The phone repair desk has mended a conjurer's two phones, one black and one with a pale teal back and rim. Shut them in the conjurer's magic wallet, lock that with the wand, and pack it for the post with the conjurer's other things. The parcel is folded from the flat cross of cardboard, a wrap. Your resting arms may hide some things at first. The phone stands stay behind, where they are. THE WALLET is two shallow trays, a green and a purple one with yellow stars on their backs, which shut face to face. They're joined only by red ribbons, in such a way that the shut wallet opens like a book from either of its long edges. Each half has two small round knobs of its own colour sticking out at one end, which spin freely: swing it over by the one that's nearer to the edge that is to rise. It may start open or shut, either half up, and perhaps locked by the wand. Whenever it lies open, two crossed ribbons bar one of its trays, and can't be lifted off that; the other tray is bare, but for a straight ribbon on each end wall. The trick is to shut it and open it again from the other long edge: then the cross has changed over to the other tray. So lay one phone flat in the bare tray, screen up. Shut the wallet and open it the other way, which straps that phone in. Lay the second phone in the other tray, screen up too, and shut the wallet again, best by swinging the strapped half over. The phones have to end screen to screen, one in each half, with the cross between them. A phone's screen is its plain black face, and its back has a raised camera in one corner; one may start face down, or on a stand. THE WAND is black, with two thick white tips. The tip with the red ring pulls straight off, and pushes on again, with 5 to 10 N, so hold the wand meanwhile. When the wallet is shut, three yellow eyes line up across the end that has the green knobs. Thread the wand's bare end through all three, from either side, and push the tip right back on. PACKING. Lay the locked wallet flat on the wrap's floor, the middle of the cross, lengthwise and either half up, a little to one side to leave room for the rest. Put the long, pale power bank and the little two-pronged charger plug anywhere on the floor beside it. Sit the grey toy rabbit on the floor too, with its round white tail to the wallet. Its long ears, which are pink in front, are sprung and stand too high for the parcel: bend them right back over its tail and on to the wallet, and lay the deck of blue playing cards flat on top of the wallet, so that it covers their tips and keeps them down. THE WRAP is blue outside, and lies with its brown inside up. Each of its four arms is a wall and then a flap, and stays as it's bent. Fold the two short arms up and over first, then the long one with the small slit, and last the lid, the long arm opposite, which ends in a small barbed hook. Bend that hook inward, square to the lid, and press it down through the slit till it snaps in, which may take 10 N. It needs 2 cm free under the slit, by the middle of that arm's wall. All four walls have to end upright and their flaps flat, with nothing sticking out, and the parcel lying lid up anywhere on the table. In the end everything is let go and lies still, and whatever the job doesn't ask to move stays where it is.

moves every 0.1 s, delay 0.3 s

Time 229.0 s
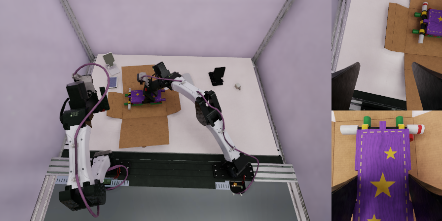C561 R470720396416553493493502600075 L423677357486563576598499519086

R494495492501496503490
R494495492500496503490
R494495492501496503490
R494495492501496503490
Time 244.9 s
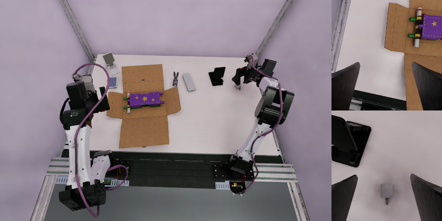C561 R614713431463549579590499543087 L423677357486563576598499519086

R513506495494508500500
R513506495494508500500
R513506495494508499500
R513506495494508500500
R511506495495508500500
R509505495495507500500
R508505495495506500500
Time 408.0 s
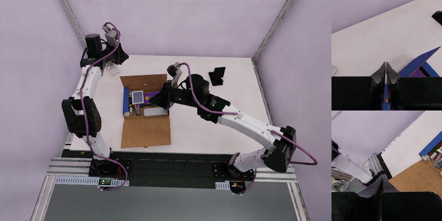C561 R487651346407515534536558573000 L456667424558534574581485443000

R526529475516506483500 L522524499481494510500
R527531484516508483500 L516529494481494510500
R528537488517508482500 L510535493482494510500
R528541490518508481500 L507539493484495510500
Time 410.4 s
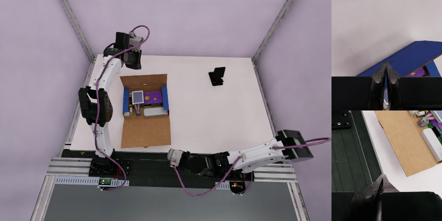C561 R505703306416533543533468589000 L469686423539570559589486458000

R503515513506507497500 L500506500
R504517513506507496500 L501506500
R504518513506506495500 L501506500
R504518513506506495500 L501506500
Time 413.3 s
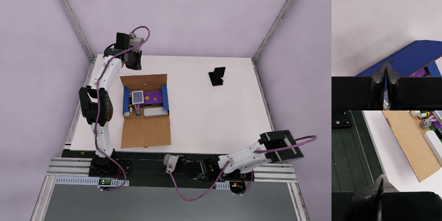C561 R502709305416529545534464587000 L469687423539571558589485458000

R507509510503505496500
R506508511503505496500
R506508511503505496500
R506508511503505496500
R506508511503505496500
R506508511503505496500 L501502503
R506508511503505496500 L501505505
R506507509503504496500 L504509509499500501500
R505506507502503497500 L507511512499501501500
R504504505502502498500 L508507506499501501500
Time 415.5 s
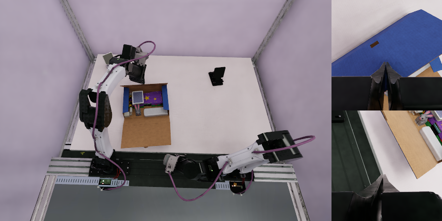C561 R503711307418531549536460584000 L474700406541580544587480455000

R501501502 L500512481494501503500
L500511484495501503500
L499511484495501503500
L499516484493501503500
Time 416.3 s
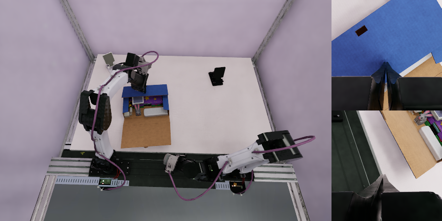C561 R504711307419531550536460584000 L475708398540584536586479454000

L498520489493500504500
L498520489492500504500
L498518490493500503500
L497516491494500503500
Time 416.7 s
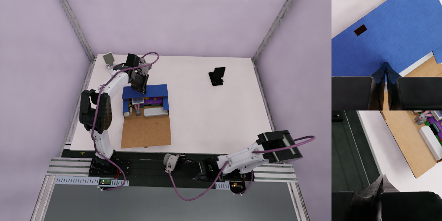C561 R504711307419531550536460584000 L475710397540585534586478454000

L497513491495500503500
L497511492495500503500
L497511492495500503500
L497511492495500503500
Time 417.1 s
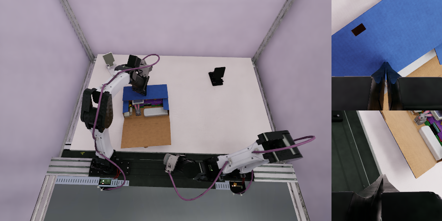C561 R504711307419531550536460584000 L475713396539587531586478455000

L497510492496500503500
L497508492496500503500
L497507492496500502500
L497507492496500502500
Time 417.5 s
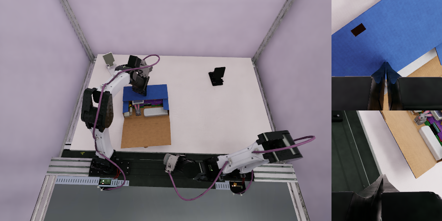C561 R504711307419531550536460584000 L475713396539587531586477455000

L497507492496500503500
L497507492496500503500
L497507492496500502500
L497507492496500502500
L497507492496500502500
L497507492496500503500
L497507492496500503500
L497507492496500502500
L497506493497500502500
L497504495
L497504495
L497504495
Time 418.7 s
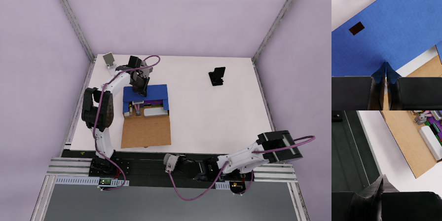C561 R504711307419531550536460584000 L476714396538588529586477455000

L497504495
L497504495
L497504495
L497504495
L497503496
L498502498
L498502498
L496496498501499501500
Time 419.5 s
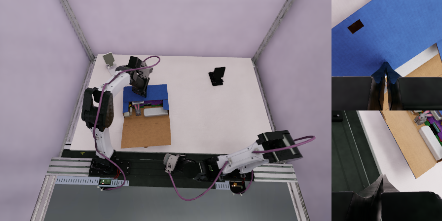C561 R504711307419531550536460584000 L475715395538588528586477455000

L495491498502499501500
L489477496506498500500
L484464494509496500500
L476454492512493500514
L469445498515491500514
L466445503517489499513
L463450502517487500515
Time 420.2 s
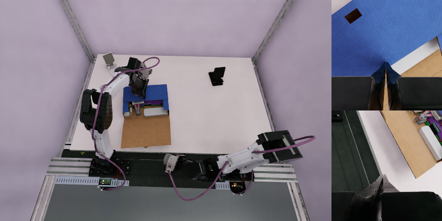C561 R504711307419531550536460584000 L474713391537589528587477456000

L462457497515487501514
L461459494514486502510
L470464500513489501500
L469464498514488501514
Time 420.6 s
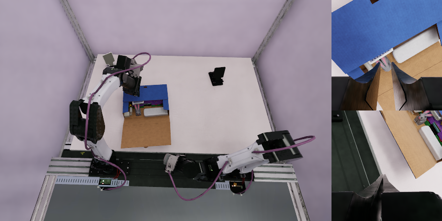C561 R504711307419531550536460584000 L464702388533586539591482462022

L468466495514487502514
L462465489514485502511
L469466495514488502500
L470465493515488502514
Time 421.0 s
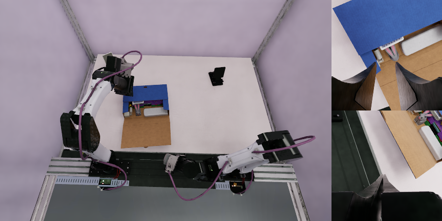C561 R504711307419531550536460584000 L456696385528584547594486470031

L469468490514487502514
L464470484514484503510
L470471490514487502500
L471471488515487503514
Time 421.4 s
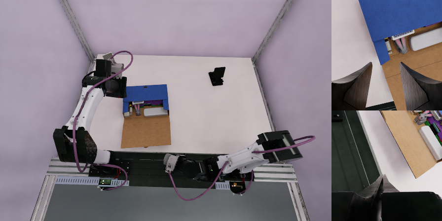C561 R504711307419531550536460584000 L447690379520581555597490480045

L470473485514486504514
L466474480514483504511
L466472479515483504515
L470474482515484504514
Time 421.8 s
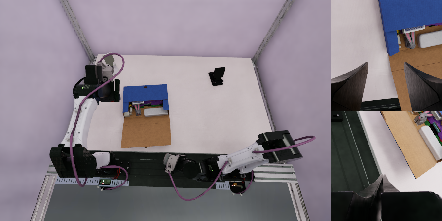C561 R504711307419531550536460584000 L438686372510577562599493492064

L475479485513487504510
L479482489512489504500
L483484494510491503500
L485483497510492503500
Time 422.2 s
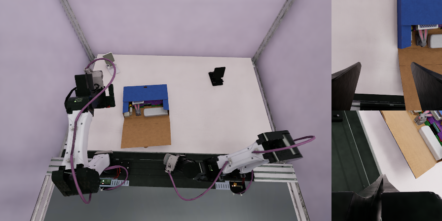C561 R504711307419531550536460584000 L430682363498572569600497506083

L487483499510492503500
L487484499510493503500
L487483499510493503500
L489483501510494502500
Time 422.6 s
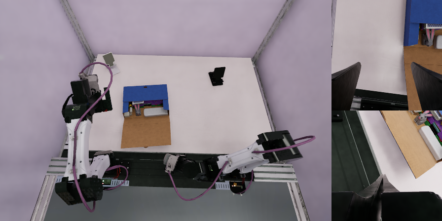C561 R504711307419531550536460584000 L426682358492570571599499513083

L491483504509495502500
L493484506508496502500
L493484507508497502500
L494484507508497502500
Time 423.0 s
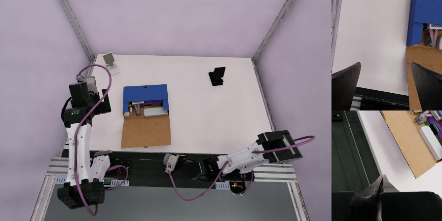C561 R504711307419531550536460584000 L425681356489569572599499516083

L494484507508497502500
L494484507508497502500
L494484508508498501500
L495484508508498501500
R497501501500501499500 L494483508509498502500
R495501503 L495483508509498502500
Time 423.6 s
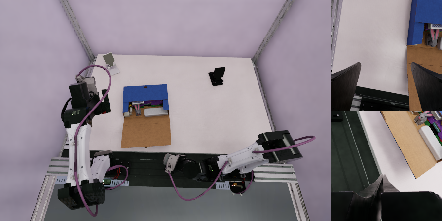C561 R504711307419531550536460584000 L425682356488569572599499517083

R495500503 L495483508509498502500
R494496503 L495483508508498502500
R493492500 L495483508508498502500
R493491499 L494483508509498502500
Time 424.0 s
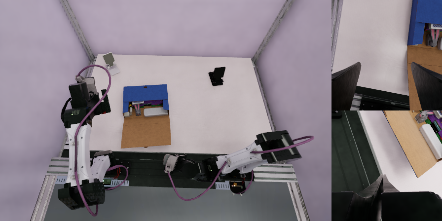C561 R504713308420533550536458584000 L424682356488569572598499518083

R493491498499500503500 L495483508509498502500
R492490498499500503500 L495483508509498502500
R493491498499500503500 L494483508509498502500
R492490498499500503500 L494483508509498502500
R492490498499500503500 L494483508509498502500
R492490498499500503500 L495483508509498502500
R492489498499500503500 L494483508509498502500
R492489498499500504500 L495483509508498502500
R492489498499500504500 L495484509508498502500
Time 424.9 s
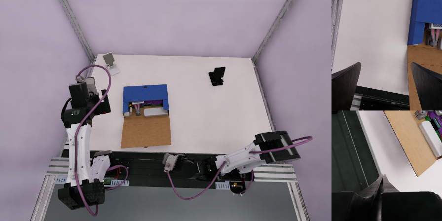C561 R504714309421534551536457583000 L424682355488569571598499518083

R491488498499500504500 L495485509508498502500
R491488498499500504500 L496484509508499502500
R491488498499500504500 L496485509508499502500
R491488498499500504500 L496485509508499502500
R491488498499500504500 L496485509508498502500
R492489498499500504500 L496485509508498502500
R495493498 L496485509508498502500
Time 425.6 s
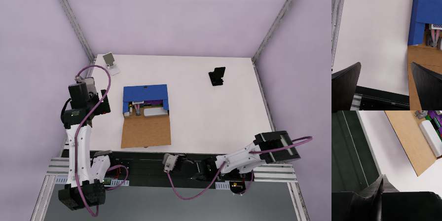C561 R505714309421534551535457583000 L424681355487568572598499518083

R498497499 L496485509508499501500
L497485510508499501500
L497485509507499501500
L496487508507499502500
